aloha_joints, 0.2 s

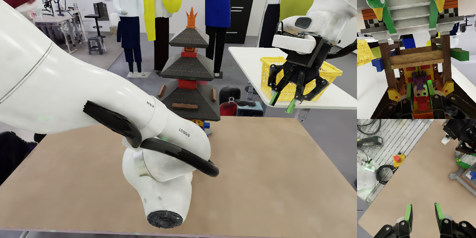R joints 40 -27 -23 -122 11 90 -110, 353 -248 315, -25 28 -93, 75 66 0, 42. L joints -41 1 -21 -144 116 115 32, 429 5 160, 98 -10 -14, 10 99 -1, 28. Camera -101 18 577, 82 1 -57, 3 -100 2
[-0.709, 0.023, -0.367, -2.508, 2.018, 2.007, 0.558, 0.32, 0.695, -0.463, -0.408, -2.133, 0.190, 1.564, -1.917, 0.48]

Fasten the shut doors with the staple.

[-0.737, -0.017, -0.388, -2.549, 1.967, 1.986, 0.562, 0.32, 0.695, -0.463, -0.408, -2.133, 0.190, 1.564, -1.917, 0.48]
